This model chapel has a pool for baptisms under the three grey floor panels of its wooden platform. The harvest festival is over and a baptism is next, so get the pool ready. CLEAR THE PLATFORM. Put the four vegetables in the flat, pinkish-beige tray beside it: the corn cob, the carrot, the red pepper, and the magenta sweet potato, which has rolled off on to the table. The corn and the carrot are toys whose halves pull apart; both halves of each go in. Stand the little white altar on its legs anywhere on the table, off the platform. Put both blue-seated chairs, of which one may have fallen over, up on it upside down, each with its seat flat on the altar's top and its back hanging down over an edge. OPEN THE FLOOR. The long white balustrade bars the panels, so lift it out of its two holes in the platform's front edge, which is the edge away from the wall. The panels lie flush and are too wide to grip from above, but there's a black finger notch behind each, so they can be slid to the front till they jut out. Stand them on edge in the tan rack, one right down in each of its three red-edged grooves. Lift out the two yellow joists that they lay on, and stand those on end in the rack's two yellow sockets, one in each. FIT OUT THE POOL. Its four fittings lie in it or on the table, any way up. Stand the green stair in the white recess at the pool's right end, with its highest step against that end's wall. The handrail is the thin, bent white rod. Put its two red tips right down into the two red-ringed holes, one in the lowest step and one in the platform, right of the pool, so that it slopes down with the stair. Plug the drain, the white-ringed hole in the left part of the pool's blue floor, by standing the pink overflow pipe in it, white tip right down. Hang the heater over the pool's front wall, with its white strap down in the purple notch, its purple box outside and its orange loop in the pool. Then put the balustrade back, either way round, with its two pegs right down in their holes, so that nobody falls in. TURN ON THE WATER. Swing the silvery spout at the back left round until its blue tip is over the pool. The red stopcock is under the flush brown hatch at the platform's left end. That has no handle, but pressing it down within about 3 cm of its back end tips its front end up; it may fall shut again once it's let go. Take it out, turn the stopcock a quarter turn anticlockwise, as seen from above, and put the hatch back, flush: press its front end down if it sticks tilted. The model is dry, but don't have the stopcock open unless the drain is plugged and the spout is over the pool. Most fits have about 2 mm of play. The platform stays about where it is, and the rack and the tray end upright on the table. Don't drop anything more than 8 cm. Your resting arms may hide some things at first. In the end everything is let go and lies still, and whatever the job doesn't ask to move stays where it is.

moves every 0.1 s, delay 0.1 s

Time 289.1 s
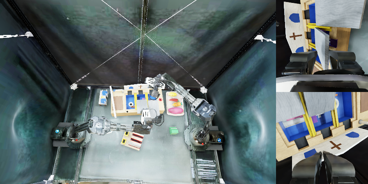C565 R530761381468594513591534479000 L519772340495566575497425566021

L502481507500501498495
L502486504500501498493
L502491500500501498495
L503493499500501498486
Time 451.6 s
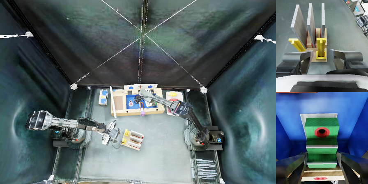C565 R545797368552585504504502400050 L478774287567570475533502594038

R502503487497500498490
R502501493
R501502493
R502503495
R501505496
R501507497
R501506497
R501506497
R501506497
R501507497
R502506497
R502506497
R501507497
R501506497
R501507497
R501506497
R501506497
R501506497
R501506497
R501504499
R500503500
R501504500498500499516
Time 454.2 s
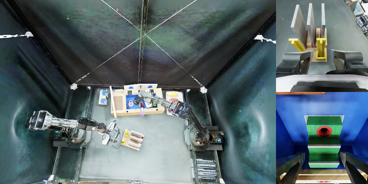C565 R545799366554584502503500400064 L478774287567570475533502594038

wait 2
R492488501 L493504504502507501500
R486477499 L487506507504515502500
R482469498 L481508512505518503500
R480466497 L479509512504519503500
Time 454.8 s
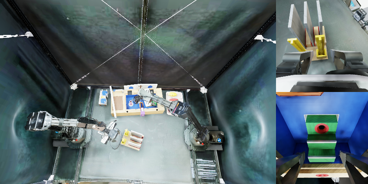C565 R543794367554584501502500400064 L476774289563571469545498589038

R485478495 L478509509503519503500
R491489496 L478509509503519503500
R495497497 L478510509504520504500
R497499498 L478510509504520505500
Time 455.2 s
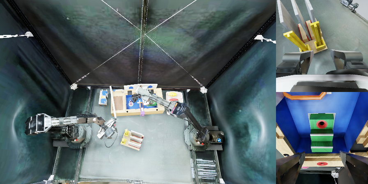C565 R539788366554584501502500400064 L469777292552575460566494575038

R497499498 L479509510504520504500
R497498498 L480508510504520503500
R497498498 L480507511504520503500
R497499498 L480507511505521503500
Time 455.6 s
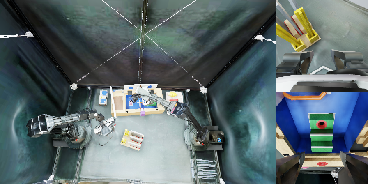C565 R539788366554584501502500400064 L461780296538580453583493555038

R497499498 L480506511505521503500
R498499497 L480507511505521503500
R498499497 L480507511504520504500
R498499497 L480507511504520503500
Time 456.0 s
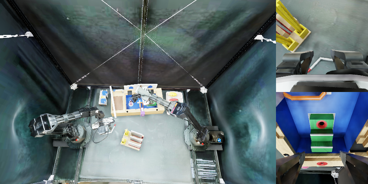C565 R539788366554584501502500400064 L454783299522584450595493531038

R498499497 L479507512505520503500
R498499497 L479507512505521503500
R498499498 L480507511505521504500
L479508511505521504500
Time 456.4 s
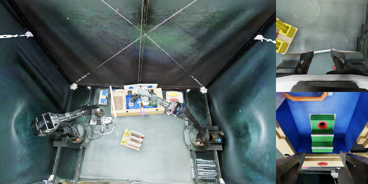C565 R539788366554584501503500400064 L447786303507587452600494505038

L480507511505521503500
L479507512505520503500
L479507512505520504500
L478508511505520504500
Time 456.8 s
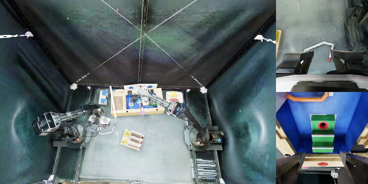C565 R538788366554584501503500400064 L440788307493591458598498478038

L484506507503513503500
L489509502501507502500
L491513498499504502500
L492514497499503502500
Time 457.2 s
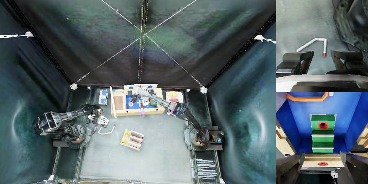C565 R538788366554584501503500400064 L437790310486592464593500464038

L493512496499502502500
L493511496499502502500
L493511496499502502500
L493511496499502502500
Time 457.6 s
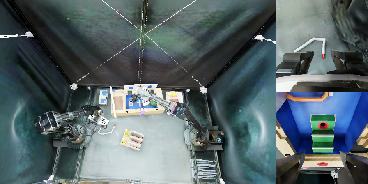C565 R538788366554584501503500400064 L436794310485592465593501463038

L493511495499503502500
L494507495499502502500
L495504495
L495502495
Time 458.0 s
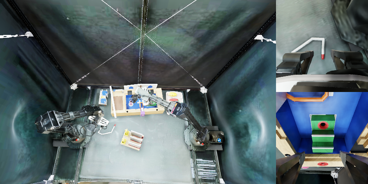C565 R538788366554584501503500400064 L435796310485593466592501461038

L494503495498501502500
L495502496
L495502496
L495502496
L495502496
L495502496
L496502496
L497501497
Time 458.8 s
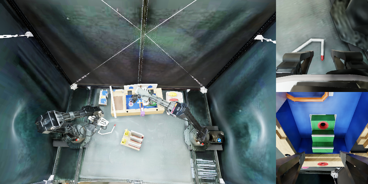C565 R538788366554584501503500400064 L435797310483592465592501460038

L498500498
hold
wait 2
L499508498
L499515497
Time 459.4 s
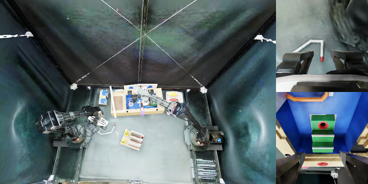C565 R538788366554584501503500400064 L434797309483592464592502460038

L499518497
L500512498
L500510498
L499510498
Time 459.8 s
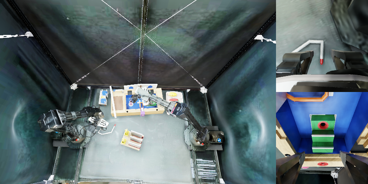C565 R538788366554584501503500400064 L434802308483592464592502461038

L499510498
L500510498
L500510498
L499509497
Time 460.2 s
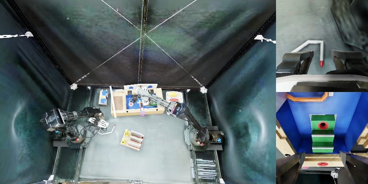C565 R538788366554584501503500400064 L433805308483592464592502461038

L499508498
L499505498
L499503499
hold
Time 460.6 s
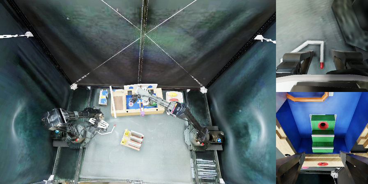C565 R538788366554584501503500400064 L433807307483592464592502461038

hold
hold
L500501500500500500462
L500500499500500501462
L500500500500500500476
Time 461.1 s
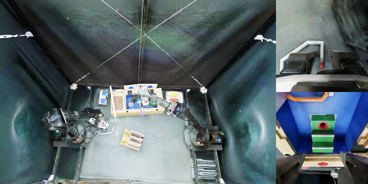C565 R538788366554584501503500400064 L433808307483592464592502461016

L500500500500500500494
L500500500500500500494
L500500500500500500494
R518487499500504503500 L500476500
R535474500500507507500 L500452500
R548465501500510509500 L502434502
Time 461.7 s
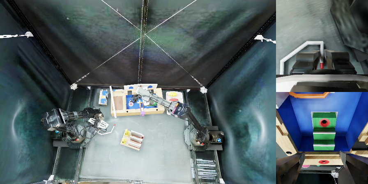C565 R541785365552586501503500400064 L433804307482591463592502460007

R554466503500512508500 L502429502
R554468501499512507500 L504428502501499499495
R553470498499511507500 L505428502502498499495
R552469498499511508500 L515433502501492499495
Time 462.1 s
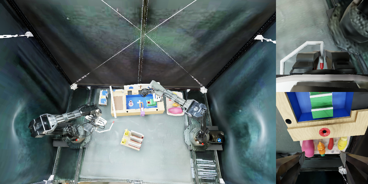C565 R558771366541591496490500400064 L433781307482591463592503461007

R552470499499511508500 L524438502501486499495
R534484499498507504500 L532457502500481499495
R517498499498504501500 L537474501500479499494
R504507498497501499500 L539488501500478499494
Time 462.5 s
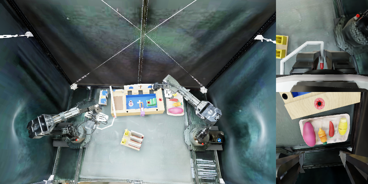C565 R572759366532595494479500402064 L441763308488592462598504479007

R501508498497500498500 L541493501500478498494
R501508499497500498500 L541495502500477497494
R500508499 L541495502500477497494
R500508500 L541495502500477498494
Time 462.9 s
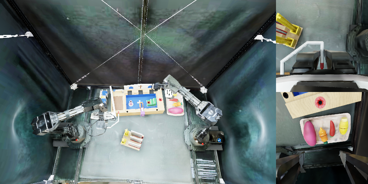C565 R572759366532595493479500402064 L453763308498592460600505507007

R500508499 L542494501500477497494
R501508500 L542494501501477497494
R500508500 L542494501501477497494
R500508500 L542493502501478497494
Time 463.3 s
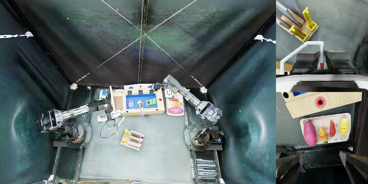C565 R572759366532595493479500402064 L466763308509592462594506535007

R500508500 L542493502500477497494
R500508500 L542492502500477496494
R500508500 L543492502501477496494
R500508500 L543492502501477496494
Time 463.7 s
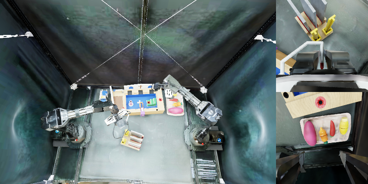C565 R572759366532595493479500402064 L479764309518592466580506560007

R500508500 L542491503501478497494
R500508500 L542491503501478497494
R501507500 L542491503501477496494
R500505500 L542490503501477496494
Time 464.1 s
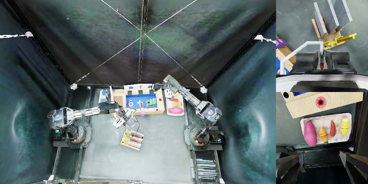C565 R572760365532594492479499402064 L492764310526593473559506580007

R501505500 L542489503501477496494
R501505500 L542489503502477496494
R501505500 L542488502502478495494
R501505500 L543488502502478495494
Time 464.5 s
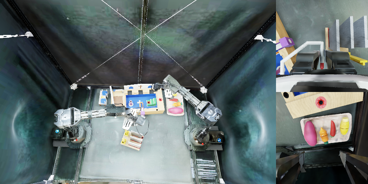C565 R572760365532594492479499402064 L504765310532593483534505594007

R501505500 L542486503502478495494
R500504500 L542486503502478495494
R500502500 L542485503502478495494
L542485503501478495494
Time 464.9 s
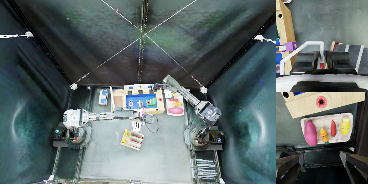C565 R572761365533594491479498402064 L517766311535594494506504600007

L541485503501477495494
L541485504502477496494
L540484503502478496494
L539493503502479495494
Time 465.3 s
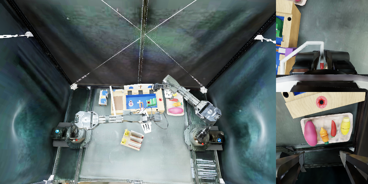C565 R572761365533594491479498402064 L530767312534594506477503597007

L537503503502480495494
L528500502502486495494
L520505502502491495494
L515512502501494495494
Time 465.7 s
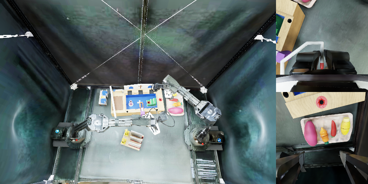C565 R572761365533594491479498402064 L539774312531594514457501590007

L514520503501495495494
L511512503501496495494
L508514502501498495494
L507518502501499495494
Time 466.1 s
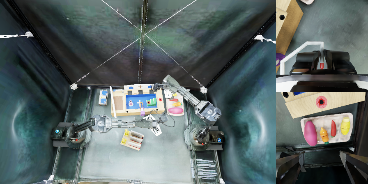C565 R572761365533594491479498402064 L542784312532594516452501588007

L507524502501500495494
L506516502501499496494
L506513502501499496494
L506512502502500496494
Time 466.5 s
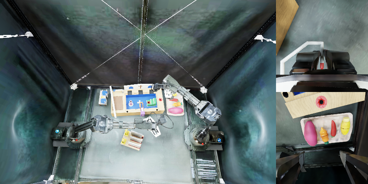C565 R572761365533594491479498402064 L543796312532593516452501588007

L506511502501500496494
L506508501501500496494
L507498501501500495494
L506496502501500496494
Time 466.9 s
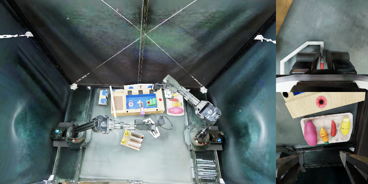C565 R572761365533594491479498402064 L542805312532593516452501588007

L507495501501499496494
L506496502501499496494
L506494501501500496494
L506495501501500496494
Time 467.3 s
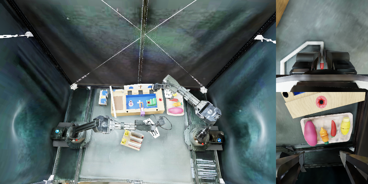C565 R572761365533594491479498402064 L543808313532593517452501588007

L504498501501500497494
L503500500
L503500501
L502500500
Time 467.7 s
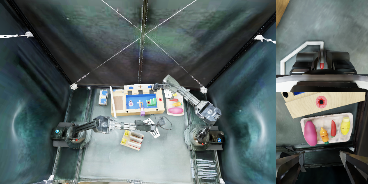C565 R572761365533594491479498402064 L544808313535592517452501588007

hold
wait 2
L501499500500499499518
L501500500500499499518
L501500500500499499514
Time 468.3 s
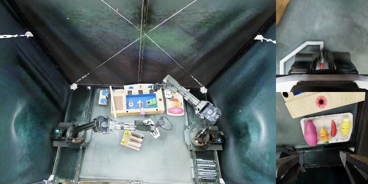C565 R572761365533594491479498402064 L544808312535592517453502588016

L499499504
L499499505
L499499505
L499499505
R495505491500497505500 L495485503
R490510482499493510500 L491471500
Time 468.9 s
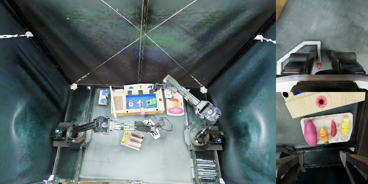C565 R572761365533594491479497402064 L545808311536592517453502588023

R488510479499492512500 L490463499
R486507477499492512492 L496450500500499497500
R486508476499492512492 L502437500500500494500
R486508475499492513495 L504430500501500494500
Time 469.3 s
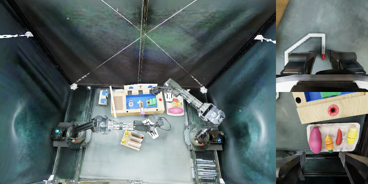C565 R569766359522597490487493401060 L539804311529594517451500587024

R490504482500494510500 L507440500501500493500
R489504482500494509495 L500442499501500493500
R488506480499493510495 L491441498500501494500
R487508477499492512500 L484437498500501495500
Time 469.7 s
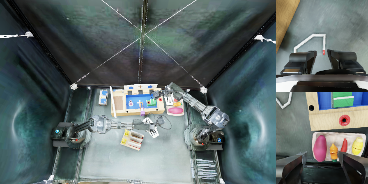C565 R566768353512599490495491401054 L537793311529594517451500587024

R490505482499494510500 L489449500500500495500
R490506482499495509495 L483455499500500495500
R489508480499494510495 L476456499500500496500
R486509477499492512500 L470452498500500496500
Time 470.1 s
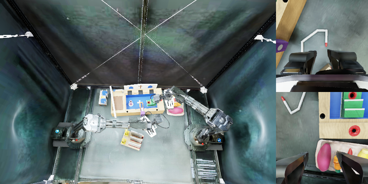C565 R563771347501599489503489401050 L531783310528595516451500587024

R489506481499494509500 L479458499500500496500
R489506481499494509495 L478461498500501497500
R488508479498493511495 L473463498499501497500
R487509476498493512500 L467459498499500497500
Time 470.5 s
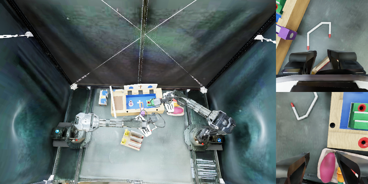C565 R560774341491599487512488401046 L521775309526595514451500587024

R490506482498495509500 L477464499500500496500
R490507481499495509494 L476466500500500497500
R488508479498494510494 L471466499500500498500
R487510476498493512500 L466463499500500498500
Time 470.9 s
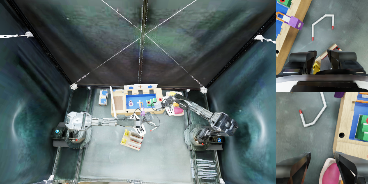C565 R557777335481597484521488403041 L511768308524596513451501587024

R490507481498495509500 L475469499
R487509477498493511495 L488477500500501496500
R484513470497491515495 L497484500501500496500
R481516464497489518500 L500485501501500496500
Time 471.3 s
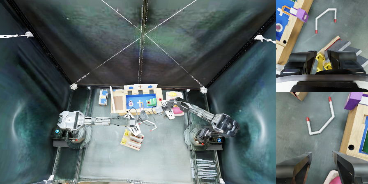C565 R553780328471593480531489405036 L503763308523597512451501587024

R480517463496490518500 L501486501501500496500
R483521467497491516500 L502486502501500496500
R486522473497494512500 L501486502501500496500
R489522479496496509500 L502485502501500496500
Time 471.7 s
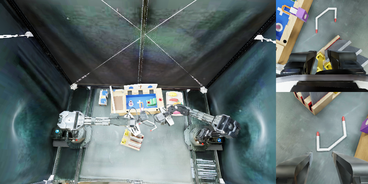C565 R547786317455585473545496411034 L503763308522597512451500587024

R494517485496498505500 L502486502501500496500
R496516490497500502500 L502485502501500495500
R497517492 L503486502501500495500
R497518493 L503486502501500495500
